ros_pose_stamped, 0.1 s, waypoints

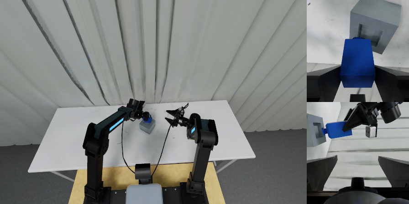R 431 -158 213, 48 88 -1, 3 -1 100, 83. L 459 -10 166, 36 -51 -78, 43 83 -34, 46. Camera -97 -37 1002, 64 -3 -77, -5 -100 0
right_pose: {position: {x: 0.4308, y: -0.1577, z: 0.2128}, orientation: {x: 0.186, y: 0.685, z: 0.684, w: 0.168}}
right_gripper: {position: 0.0830}
left_pose: {position: {x: 0.4592, y: -0.0096, z: 0.1663}, orientation: {x: 0.176, y: 0.928, z: -0.230, w: 0.236}}
left_gripper: {position: 0.0455}

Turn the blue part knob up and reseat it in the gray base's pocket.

right_pose: {position: {x: 0.4308, y: -0.1581, z: 0.2130}, orientation: {x: 0.186, y: 0.687, z: 0.682, w: 0.167}}
right_gripper: {position: 0.0833}
left_pose: {position: {x: 0.4613, y: -0.0109, z: 0.1782}, orientation: {x: 0.098, y: 0.903, z: -0.344, w: 0.237}}
left_gripper: {position: 0.0333}
